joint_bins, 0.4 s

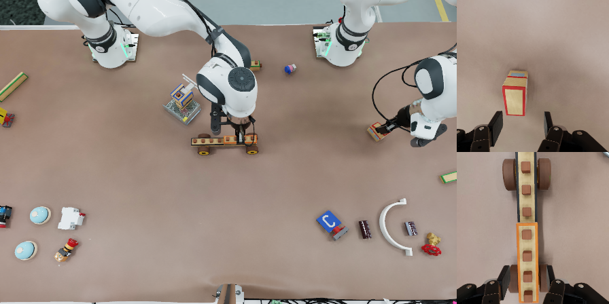R joints 49 43 4 -78 -2 121 143, 445 58 111, -1 0 -100, -100 -2 1, 48. L joints 0 3 11 -142 -7 133 -16, 402 605 94, -20 -13 -97, 54 -84 0, 54. Camera 861 37 1038, -35 -2 -94, -1 100 -2

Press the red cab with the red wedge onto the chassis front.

128 128 128 128 128 127 128 139 130 131 129 130 128 128 137 154
